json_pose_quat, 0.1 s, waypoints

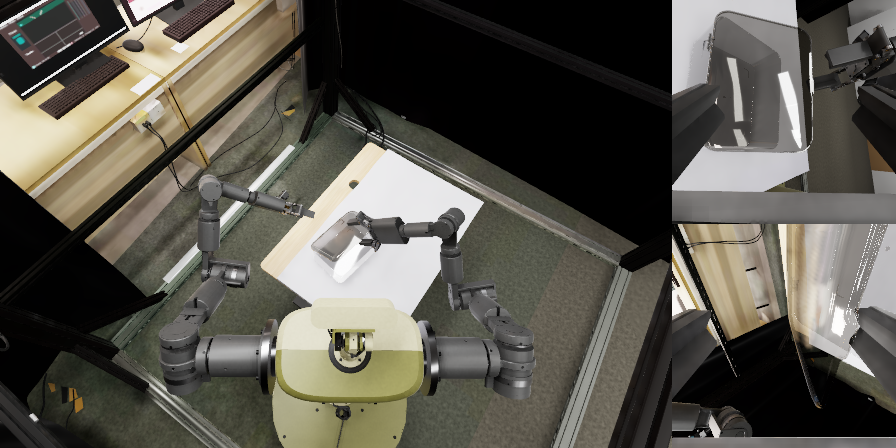R 446 -37 222, 27 72 -64, -48 -48 -73, 78. L 483 121 277, -2 -86 -51, -43 -46 78, 78. Camera -118 39 1387, 46 -1 -89, 1 -100 1
{"right": {"position": [0.446, -0.037, 0.222], "rotation": [0.422, -0.860, 0.286, -0.015], "gripper": 0.078}, "left": {"position": [0.483, 0.121, 0.277], "rotation": [0.483, 0.847, -0.197, 0.100], "gripper": 0.078}}

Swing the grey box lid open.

{"right": {"position": [0.455, -0.027, 0.238], "rotation": [0.417, -0.863, 0.284, -0.017]}, "left": {"position": [0.483, 0.121, 0.278], "rotation": [0.482, 0.847, -0.197, 0.102]}}
